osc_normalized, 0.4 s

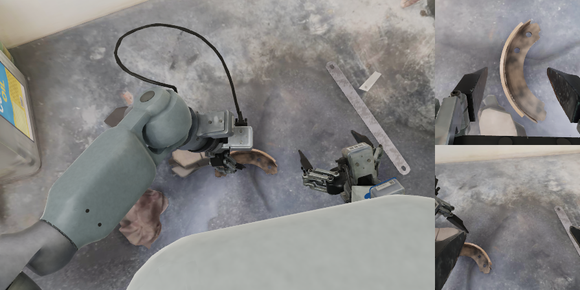R 304 -209 228, 81 13 -57, 16 -99 -1, 101. L 347 -74 72, -7 -48 -87, -98 20 -3, 59. Camera 86 32 1212, 24 -5 -97, -20 -98 0

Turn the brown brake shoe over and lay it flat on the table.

[0.000, 0.000, 0.000, 0.000, 0.000, 0.000, -1.00, 0.008, -0.061, -0.034, 0.026, 0.022, -0.090, -0.15]
